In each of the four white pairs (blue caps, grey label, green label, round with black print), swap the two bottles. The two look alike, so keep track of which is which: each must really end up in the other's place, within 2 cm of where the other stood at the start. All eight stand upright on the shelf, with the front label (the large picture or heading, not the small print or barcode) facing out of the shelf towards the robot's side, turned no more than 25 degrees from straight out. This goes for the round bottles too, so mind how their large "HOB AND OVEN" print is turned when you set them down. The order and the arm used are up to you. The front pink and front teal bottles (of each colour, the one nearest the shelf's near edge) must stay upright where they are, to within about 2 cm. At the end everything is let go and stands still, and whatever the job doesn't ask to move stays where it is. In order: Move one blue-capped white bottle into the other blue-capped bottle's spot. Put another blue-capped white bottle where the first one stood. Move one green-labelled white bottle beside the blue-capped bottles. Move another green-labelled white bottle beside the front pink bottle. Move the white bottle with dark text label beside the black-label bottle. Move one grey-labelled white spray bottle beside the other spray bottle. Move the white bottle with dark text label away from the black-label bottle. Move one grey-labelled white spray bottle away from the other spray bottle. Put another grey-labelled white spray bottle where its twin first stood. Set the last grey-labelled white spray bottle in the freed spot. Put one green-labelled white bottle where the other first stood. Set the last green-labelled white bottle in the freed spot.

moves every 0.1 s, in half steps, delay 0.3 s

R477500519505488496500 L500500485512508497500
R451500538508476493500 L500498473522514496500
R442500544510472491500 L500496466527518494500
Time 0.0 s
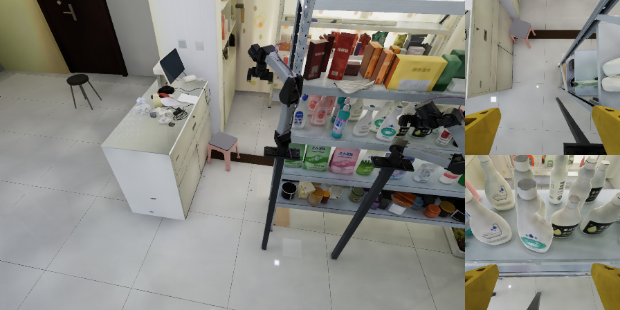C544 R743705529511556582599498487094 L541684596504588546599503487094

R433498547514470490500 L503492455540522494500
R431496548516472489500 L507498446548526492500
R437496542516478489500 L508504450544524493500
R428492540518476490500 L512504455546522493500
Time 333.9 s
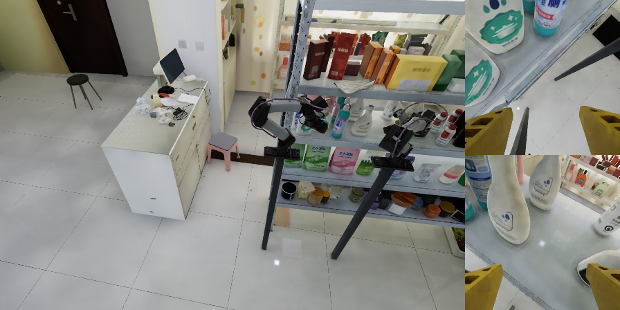C544 R730727550470550581586478545085 L623729542554581524560483422069

R474482518510498491500 L439474476492512500500
R475478520512500492500 L438478475494510502500
R456470519516492491500 L431478477496504501500
R454464520519494494500 L432476474499502502500
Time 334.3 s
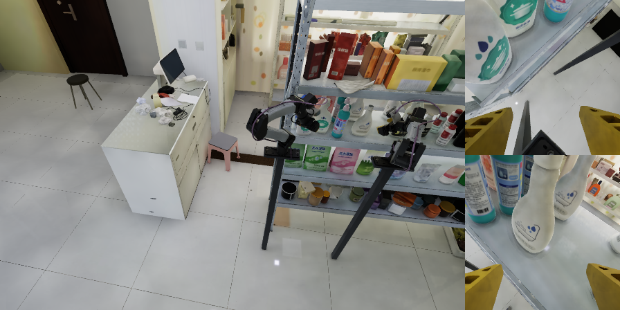C544 R722726551464550579581476553085 L613728541551584519559482421069

R459458525522500498500 L442476473499502504500
R462454526523502499500 L450478473501500504500
R460448528526504503500 L461478474503500503500
R459442529526506505500 L466478477505498503500
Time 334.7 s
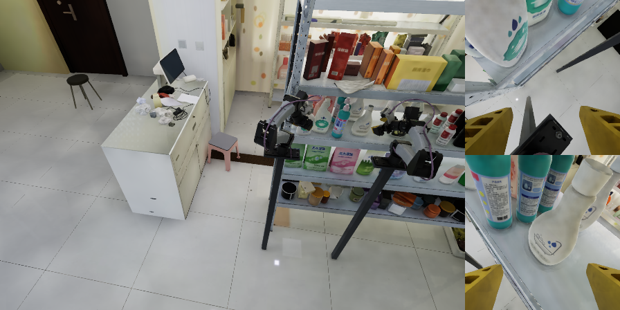C544 R710725550452548573571472565085 L601726543547585524567483427069

R453438531528508510500 L473478479507498504500
R451434531529510514500 L474478483507496504500
R447430532530514518500 L476478488507492504500
R445422531532518522500 L474476495507488504500
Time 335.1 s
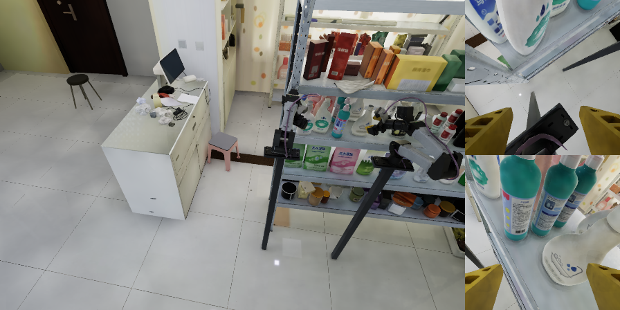C544 R698721549443544569563469571085 L594725543540587529575488435069

R468426532527522521500 L491480492
R468420532529524527500 L494480495506500500500
R462414532528526531500 L494480502508496500500
R457418523527520529500 L493478504508492498500
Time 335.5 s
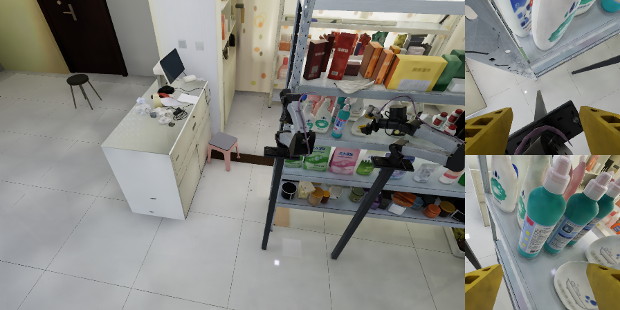C544 R686719548436539566558467575085 L587723544531587538584494445069

R451416519524520532500 L492478509510492497500
R454404520524524539500 L491476513510492497500
R444392515525522543500 L488476516512490497500
R433394512524520545500 L480470525516488497500
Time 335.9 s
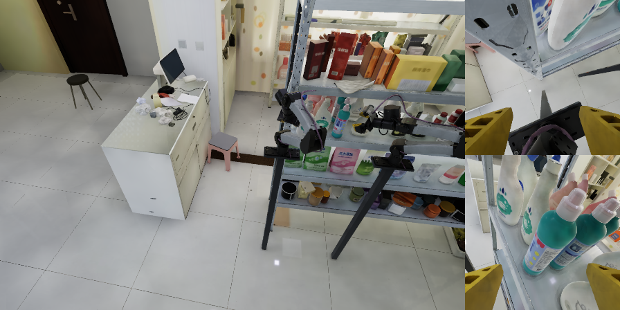C544 R678716549437533570560465572085 L583722546526587542587498450069

R431390512521522548500 L470466534520484498500
R446388516519522549500 L478468532520490496500
R444390517517522551500 L473466535524494497500
R443396519513522552500 L464462540528490496500
